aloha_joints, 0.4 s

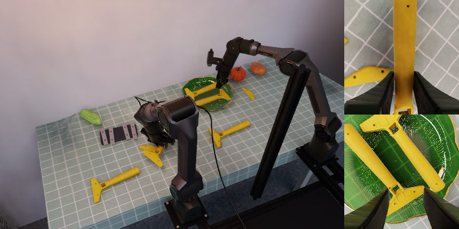R joints 19 128 -108 5 62 -38, 466 -107 99, 17 14 -98, 83 -56 7, 43. L joints 9 97 -45 -29 46 83, 266 267 55, 5 -28 -96, -82 -56 12, 24. Camera -459 557 1016, 64 -29 -71, -42 -91 0
[0.156, 1.693, -0.786, -0.500, 0.801, 1.445, 0.24, 0.331, 2.229, -1.888, 0.092, 1.076, -0.671, 0.44]

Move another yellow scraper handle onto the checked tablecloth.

[0.220, 1.694, -0.734, -0.469, 0.871, 1.727, 0.19, 0.306, 2.333, -2.046, 0.128, 1.099, -1.039, 0.45]
